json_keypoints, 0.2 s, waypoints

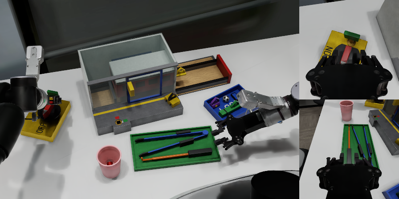R 394 -155 87, 10 86 -51, 99 -11 0, 24. L 640 293 94, 60 -10 -80, -18 -98 -1, 43. Camera -133 180 951, 63 -16 -76, -25 -97 0
{"right": {"points": [382.0, -257.5, 148.0, 372.0, -152.4, 86.8, 415.3, -157.2, 87.0]}, "left": {"points": [568.1, 304.7, 189.3, 634.0, 261.8, 93.3, 645.5, 323.3, 94.2]}}

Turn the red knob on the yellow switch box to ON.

{"right": {"points": [382.0, -257.6, 147.7, 371.7, -152.5, 86.7, 415.6, -157.3, 86.8]}, "left": {"points": [552.7, 292.2, 187.5, 622.3, 257.7, 90.7, 625.3, 320.6, 90.9]}}
